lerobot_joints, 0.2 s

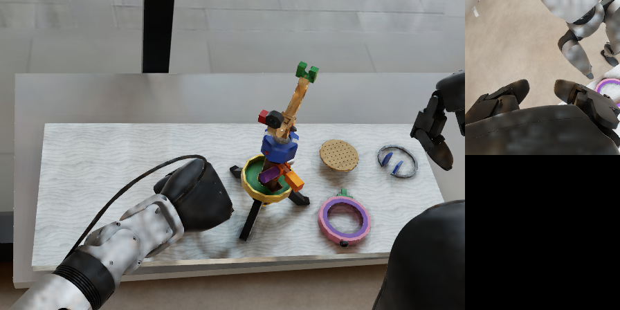R joints -88 -71 69 23 27 -15 73, 258 -177 265, -70 -3 -71, 45 76 -47, 31, tips -21 79 124, -19 117 116, -53 60 56. L joints -25 59 -44 -10 63 -11 5, 309 131 74, 45 14 -88, 33 -95 1, 11, tips 1 73 125, 0 91 128, 42 40 58. Camera -135 202 780, 61 -16 -78, -8 -99 14
{"right_j1.pos": -88.4, "right_j2.pos": -71.0, "right_j3.pos": 68.5, "right_j4.pos": 22.7, "right_j5.pos": 26.9, "right_j6.pos": -14.9, "right_j7.pos": 73.3, "right_grip.pos": 33, "right_thumb_x.pos": -20.7, "right_thumb_y.pos": 79.0, "right_thumb_z.pos": 124.2, "right_index_x.pos": -19.0, "right_index_y.pos": 117.5, "right_index_z.pos": 116.0, "right_middle_x.pos": -53.4, "right_middle_y.pos": 59.9, "right_middle_z.pos": 56.5, "left_j1.pos": -24.6, "left_j2.pos": 59.3, "left_j3.pos": -44.0, "left_j4.pos": -9.6, "left_j5.pos": 62.6, "left_j6.pos": -10.6, "left_j7.pos": 4.9, "left_grip.pos": 12, "left_thumb_x.pos": 0.8, "left_thumb_y.pos": 73.1, "left_thumb_z.pos": 125.3, "left_index_x.pos": -0.1, "left_index_y.pos": 90.9, "left_index_z.pos": 128.2, "left_middle_x.pos": 42.3, "left_middle_y.pos": 40.4, "left_middle_z.pos": 58.4}

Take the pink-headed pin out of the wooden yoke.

{"right_j1.pos": -88.8, "right_j2.pos": -71.0, "right_j3.pos": 69.0, "right_j4.pos": 22.7, "right_j5.pos": 27.2, "right_j6.pos": -15.1, "right_j7.pos": 73.2, "right_grip.pos": 30, "right_thumb_x.pos": -20.9, "right_thumb_y.pos": 78.3, "right_thumb_z.pos": 124.4, "right_index_x.pos": -18.9, "right_index_y.pos": 117.1, "right_index_z.pos": 115.9, "right_middle_x.pos": -53.3, "right_middle_y.pos": 59.9, "right_middle_z.pos": 56.4, "left_j1.pos": -24.5, "left_j2.pos": 58.4, "left_j3.pos": -44.6, "left_j4.pos": -8.6, "left_j5.pos": 64.3, "left_j6.pos": -10.1, "left_j7.pos": 5.8, "left_grip.pos": 0, "left_thumb_x.pos": 0.9, "left_thumb_y.pos": 73.1, "left_thumb_z.pos": 125.4, "left_index_x.pos": 0.0, "left_index_y.pos": 91.2, "left_index_z.pos": 128.3, "left_middle_x.pos": 42.3, "left_middle_y.pos": 40.4, "left_middle_z.pos": 58.4}
